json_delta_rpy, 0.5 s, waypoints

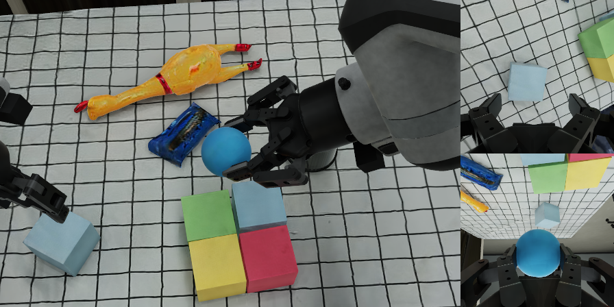R 433 5 225, 0 82 -57, -100 1 0, 49. L 398 268 158, -6 -25 -97, -37 -90 25, 85. Camera 112 29 839, 46 -3 -89, -6 -100 0

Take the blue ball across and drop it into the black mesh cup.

{"right": {"position": {"x": 0.7, "y": -0.5, "z": -0.7}, "rotation": {"roll": -0.8, "pitch": -0.1, "yaw": -0.4}, "grip": 0.11}, "left": {"position": {"x": 18.3, "y": -67.3, "z": 75.7}, "rotation": {"roll": -24.3, "pitch": 6.9, "yaw": 5.2}}}
